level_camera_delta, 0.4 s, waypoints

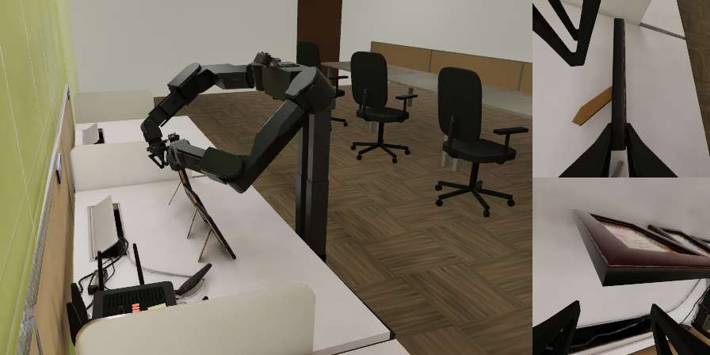R -424 633 1894, 36 89 -29, 45 -44 -78, 67. L -334 617 1815, -12 67 74, 89 -27 38, 14. Base. Camera 839, 0 34 94, 100 0 0

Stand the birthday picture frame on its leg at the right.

R500500502500500500501 L492526495501494487486 B500500500
